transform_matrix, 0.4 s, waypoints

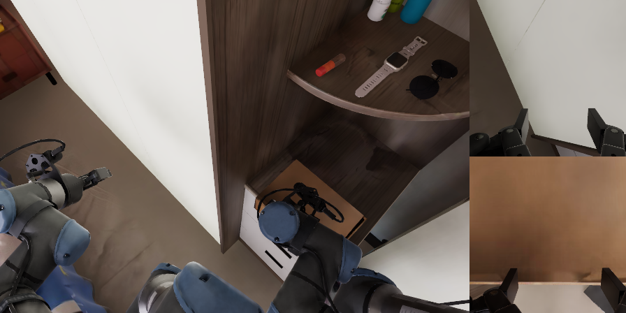R 321 -165 123, 27 -28 -92, -71 -71 0, 81. L 419 365 179, 58 -21 -79, 28 -85 44, 59. Camera 61 7 996, 47 -1 -88, 1 -100 2
right matrix: 0.653 -0.706 0.274 0.321 -0.650 -0.708 -0.276 -0.165 0.389 0.002 -0.921 0.123; gripper: 0.081
left matrix: 0.762 0.285 0.582 0.419 0.479 -0.852 -0.211 0.365 0.435 0.440 -0.786 0.179; gripper: 0.059

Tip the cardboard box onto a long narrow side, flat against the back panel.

right matrix: 0.585 -0.706 0.398 0.286 -0.583 -0.708 -0.400 -0.130 0.564 0.002 -0.826 0.066; gripper: 0.070
left matrix: 0.596 0.426 0.680 0.397 0.682 -0.716 -0.149 0.481 0.423 0.553 -0.717 0.185; gripper: 0.088
